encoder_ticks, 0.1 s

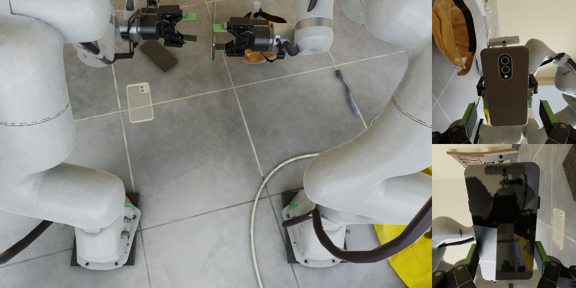R joints -12 28 17 -128 89 98 -64, 488 -5 201, 1 100 0, -1 0 -100, 77. L joints -11 31 13 -122 -92 83 63, 521 47 202, 0 -100 -1, -1 -1 100, 88. Camera -118 23 920, 35 -4 -94, -1 -100 4
1911,2365,2240,588,3061,3164,1317,77,1921,2399,2201,659,998,2997,2767,88

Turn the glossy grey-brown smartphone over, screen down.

1910,2362,2241,586,3059,3165,1319,38,1913,2401,2189,663,984,3014,2761,88
